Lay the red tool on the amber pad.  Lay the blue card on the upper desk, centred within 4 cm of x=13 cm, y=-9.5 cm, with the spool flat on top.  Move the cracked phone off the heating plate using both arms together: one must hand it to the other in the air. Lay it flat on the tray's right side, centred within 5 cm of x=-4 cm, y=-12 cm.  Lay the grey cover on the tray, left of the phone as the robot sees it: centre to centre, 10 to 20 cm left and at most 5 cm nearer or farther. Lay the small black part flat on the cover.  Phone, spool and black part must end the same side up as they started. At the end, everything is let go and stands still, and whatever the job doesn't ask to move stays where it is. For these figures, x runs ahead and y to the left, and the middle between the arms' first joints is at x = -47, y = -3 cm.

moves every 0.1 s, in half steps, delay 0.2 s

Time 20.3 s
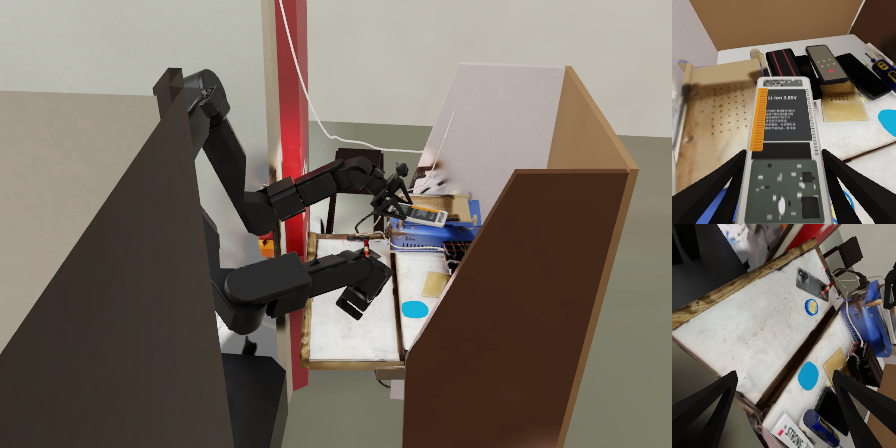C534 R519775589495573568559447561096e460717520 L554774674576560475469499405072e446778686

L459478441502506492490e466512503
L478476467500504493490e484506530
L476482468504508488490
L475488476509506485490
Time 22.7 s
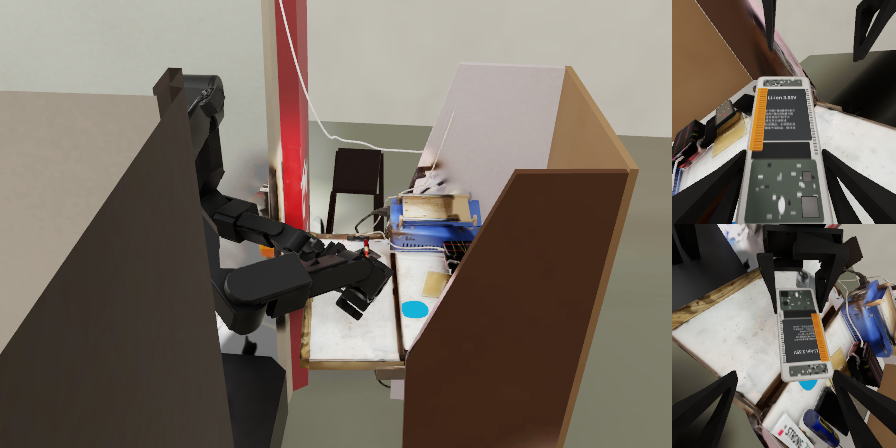C534 R519775589495573568559447561096e460717520 L514787613581526447441545433072e421784694

L501506497505504492490
L502504499505504492490
L502506499506504494490e519496518
L501506497506504494490e521496517
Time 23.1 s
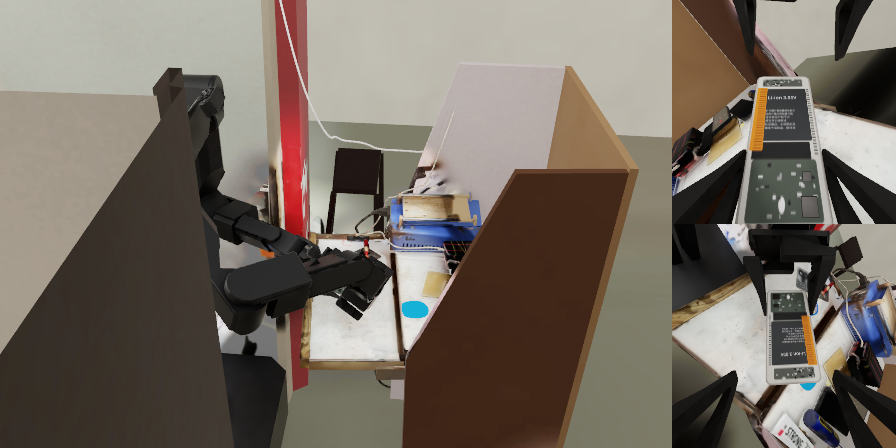C534 R519775589495573568559447561096e460717520 L512788610580524445441549436072e422784694

L500506500507504493490
L509498506506502494490
L512494507
L514494510
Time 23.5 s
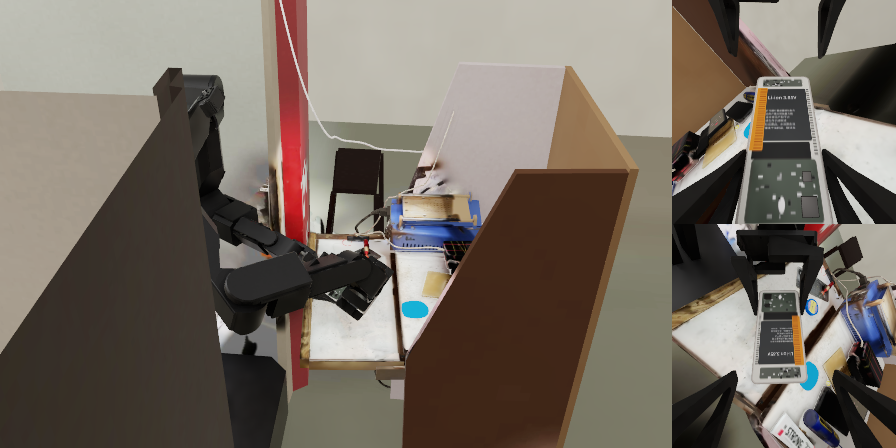C534 R519775589495573568559447561096e460717520 L510790608579524444441551438072e422784694

L514494510
L514494510
L514492510
L514492510
L510494505
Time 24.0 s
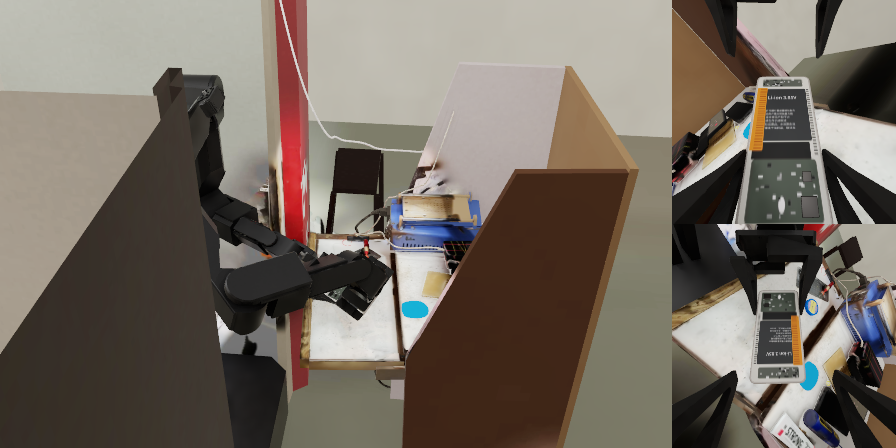C534 R519775589495573568559447561096e460717520 L510791608579524443440552439072e422784695

L504496502
hold
hold
R500524519e505518511
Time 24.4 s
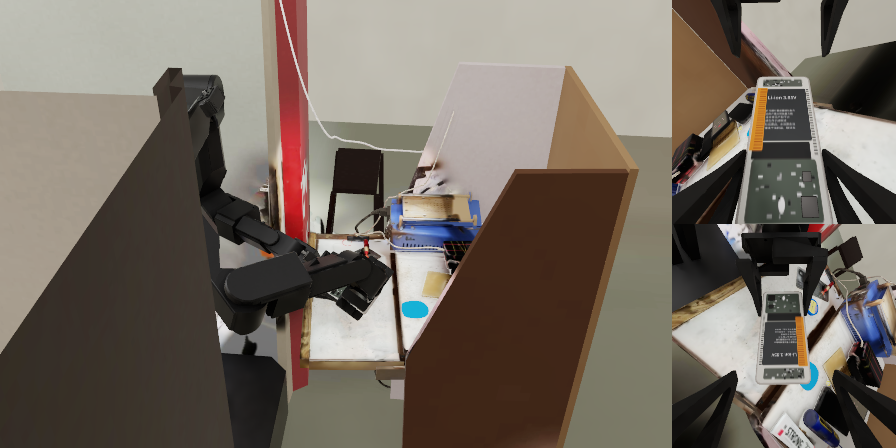C534 R519775589495573568559447561096e460717521 L511790609579523444441553439072e424784696

R498570556501500502500e519548536
R493586574505500504500e523562547
R481564558505496508500e515546533
R487526516
R499506491
